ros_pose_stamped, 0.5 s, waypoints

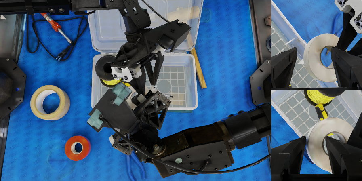R -73 21 172, 51 27 -81, 74 -62 26, 25. L -21 -19 187, -69 -26 -68, -67 58 46, 41. Camera -138 10 678, 20 0 -98, 1 -100 0
right_pose: {position: {x: -0.0727, y: 0.0213, z: 0.1717}, orientation: {x: -0.847, y: -0.435, z: -0.305, w: 0.005}}
right_gripper: {position: 0.0253}
left_pose: {position: {x: -0.0208, y: -0.0195, z: 0.1868}, orientation: {x: 0.452, y: -0.796, z: -0.065, w: 0.398}}
left_gripper: {position: 0.0410}

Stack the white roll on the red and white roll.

right_pose: {position: {x: -0.0727, y: 0.0212, z: 0.1716}, orientation: {x: -0.847, y: -0.435, z: -0.305, w: 0.004}}
right_gripper: {position: 0.0000}
left_pose: {position: {x: -0.0262, y: -0.0162, z: 0.1641}, orientation: {x: 0.454, y: -0.794, z: -0.066, w: 0.398}}
left_gripper: {position: 0.0420}
